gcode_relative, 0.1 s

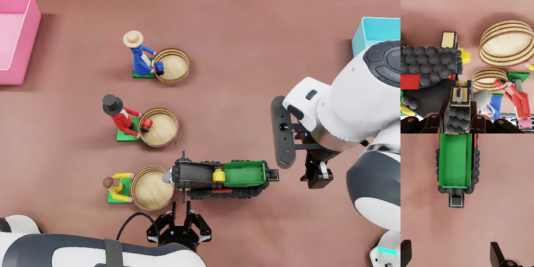R 189 -200 268, -1 1 -100, 100 6 0, 88. L 87 61 183, 77 4 -63, -5 100 0, 25. Camera -4 -1 896, 36 3 -93, 3 -100 -2

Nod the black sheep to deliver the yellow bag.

T2 G91 G1 X3.8 Y0.3 Z-2.8 A0.0 B0.0 C0.0 S23.8
